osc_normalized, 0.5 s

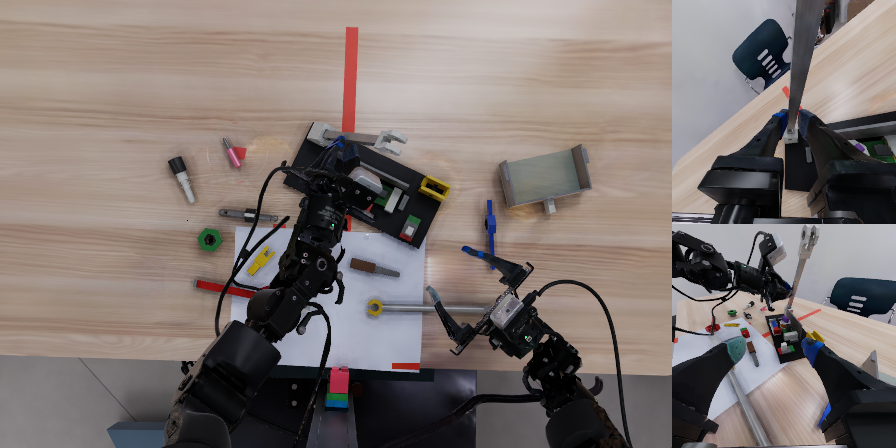R 241 -141 108, 64 77 -3, 77 -64 -1, 69. L 416 14 110, 92 -22 -31, -36 -79 -50, 12. Camera 222 20 1209, 7 0 -100, 4 -100 0

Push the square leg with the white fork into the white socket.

[0.000, 0.000, 0.000, 0.000, 0.000, 0.000, -0.49, 0.004, 0.015, -0.047, -0.002, -0.004, 0.001, 1.00]
